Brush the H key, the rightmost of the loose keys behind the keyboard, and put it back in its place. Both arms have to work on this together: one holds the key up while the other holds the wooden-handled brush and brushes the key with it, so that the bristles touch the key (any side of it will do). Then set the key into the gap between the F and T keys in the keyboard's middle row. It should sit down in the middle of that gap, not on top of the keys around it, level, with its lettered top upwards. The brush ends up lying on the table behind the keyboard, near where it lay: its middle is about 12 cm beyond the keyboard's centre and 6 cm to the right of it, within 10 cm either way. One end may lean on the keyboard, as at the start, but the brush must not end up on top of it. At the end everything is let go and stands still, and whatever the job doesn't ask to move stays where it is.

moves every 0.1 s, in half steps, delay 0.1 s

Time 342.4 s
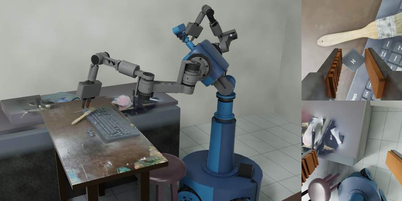C520 R573616919457589516579529555068 L405668711469595510570516569022

L520448783500544534500
L559448799502550533500
L602450806506552532500
L645456796511554530500
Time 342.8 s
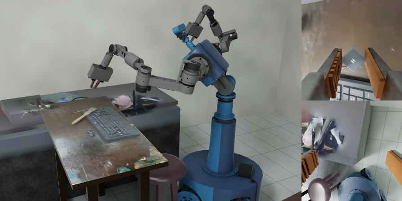C520 R573616919457589516579529555068 L412657773451584524583535544022

L682464773514554525500
L705472743514552520500
L715482702513550516500
L709490657511546513500
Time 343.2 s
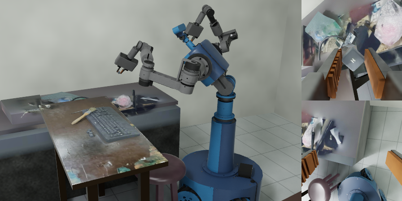C520 R573616920457589516579529554068 L452649830453571552587548514022

L682496614509538507500
L639500577508528503500
L583500541505516502500
L529500512
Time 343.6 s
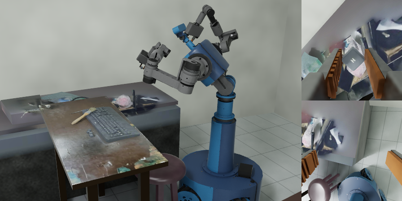C520 R574616920457589516579529554068 L487648853465565568585552495022

L505500502
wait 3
B501500506
B502500512
B502501516
